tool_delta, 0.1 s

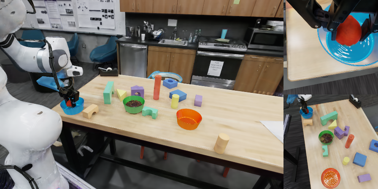R -373 465 688, -2 100 -1, 89 2 -46, 44. Camera 505, 1 50 86, 100 -2 0

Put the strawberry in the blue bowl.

R502509509498502499460
